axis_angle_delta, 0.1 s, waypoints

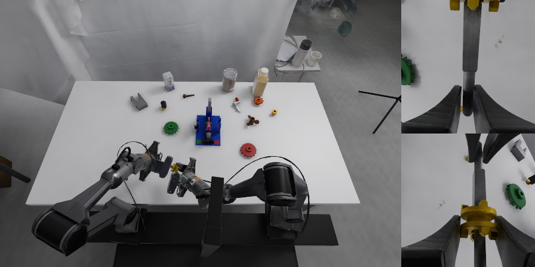R 170 115 88, 68 54 -50, 72 -33 61, 33. L 204 202 99, 43 -19 -88, -80 37 -47, 10. Camera -173 38 927, 52 -2 -85, -1 -100 2

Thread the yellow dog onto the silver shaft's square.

right position: 0.2 0.3 -0.1; rotation: 0.00 0.55 0.83 0.1; gripper: 2.4
left position: 0.0 0.0 0.0; rotation: 0.32 0.36 0.87 0.5; gripper: 0.0
